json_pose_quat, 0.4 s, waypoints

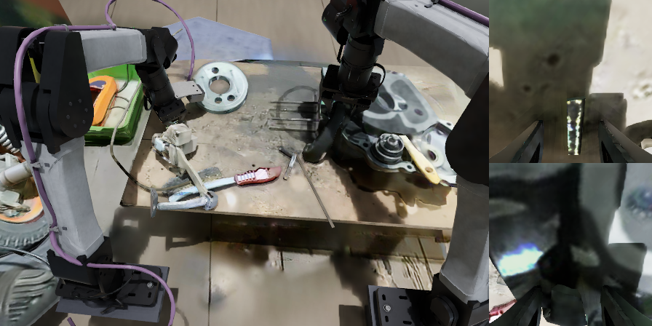R 382 -146 121, 0 -4 -100, -27 -96 4, 41. L 410 268 16, 1 -1 -100, -79 -62 0, 38. Camera -31 10 618, 47 8 -88, 9 -99 -4
{"right": {"position": [0.382, -0.146, 0.121], "rotation": [0.019, 0.991, -0.135, 0.002], "gripper": 0.041}, "left": {"position": [0.410, 0.268, 0.016], "rotation": [0.004, 0.899, -0.438, 0.007], "gripper": 0.038}}

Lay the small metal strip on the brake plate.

{"right": {"position": [0.376, -0.151, 0.138], "rotation": [0.032, 0.992, -0.126, -0.004], "gripper": 0.042}, "left": {"position": [0.410, 0.266, 0.001], "rotation": [0.008, 0.899, -0.438, 0.000], "gripper": 0.000}}
